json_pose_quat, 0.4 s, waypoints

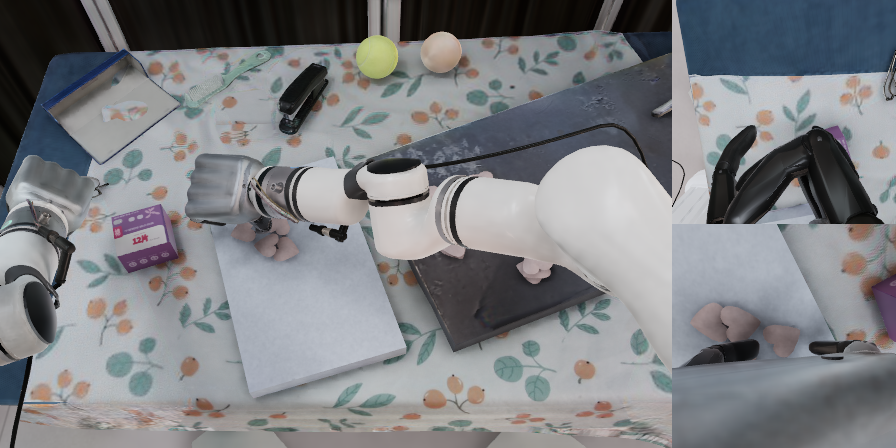R 426 210 46, 0 0 -100, 19 98 0, 43, tips -14 92 126, -24 129 140, -27 82 85, -45 82 84, -55 84 61. L 371 417 105, -13 11 -99, 99 -2 -13, 54, tips 32 86 125, 48 131 135, 39 81 78, 58 80 75, 65 81 52. Camera 21 16 740, 50 8 -86, 4 -100 -7
{"right": {"position": [0.426, 0.210, 0.046], "rotation": [0.001, 0.097, 0.995, 0.000], "gripper": 0.043, "thumb": [-0.014, 0.092, 0.126], "index": [-0.024, 0.129, 0.140], "middle": [-0.027, 0.082, 0.085], "ring": [-0.045, 0.082, 0.084], "little": [-0.055, 0.084, 0.061]}, "left": {"position": [0.371, 0.417, 0.105], "rotation": [0.086, -0.714, -0.695, 0.008], "gripper": 0.054, "thumb": [0.032, 0.086, 0.125], "index": [0.048, 0.131, 0.135], "middle": [0.039, 0.081, 0.078], "ring": [0.058, 0.080, 0.075], "little": [0.065, 0.081, 0.052]}}

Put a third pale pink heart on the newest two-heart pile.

{"right": {"position": [0.423, 0.211, 0.033], "rotation": [-0.001, 0.094, 0.996, 0.000], "gripper": 0.039, "index": [-0.024, 0.129, 0.141], "little": [-0.055, 0.084, 0.062]}, "left": {"rotation": [0.086, -0.715, -0.694, 0.008], "gripper": 0.055, "thumb": [0.031, 0.087, 0.124], "index": [0.048, 0.130, 0.135]}}
